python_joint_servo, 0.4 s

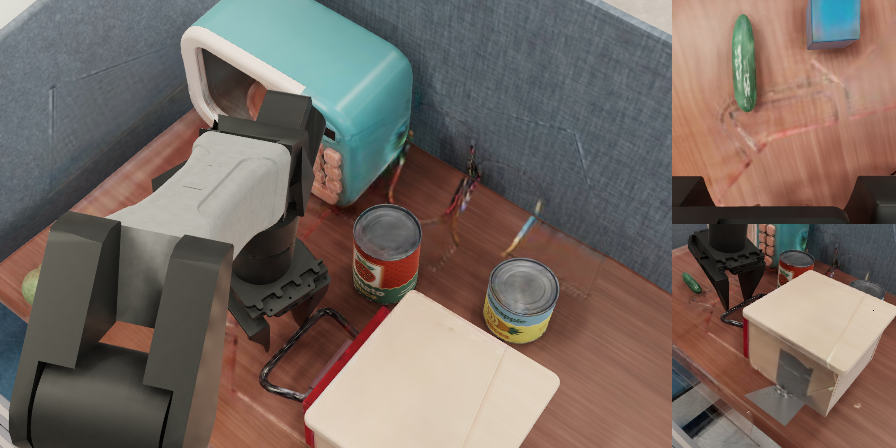R joints 25 104 68 -50 -8 -51, 283 120 31, 1 15 -99, 97 -24 -3, 38. Camera -11 -175 849, 43 34 -84, 62 -78 0
arm.servo_j([0.437, 1.806, 1.192, -0.880, -0.136, -0.883])
arm.gripper.move(0.038)

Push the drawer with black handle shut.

arm.servo_j([0.391, 1.746, 1.138, -0.890, -0.122, -0.925])
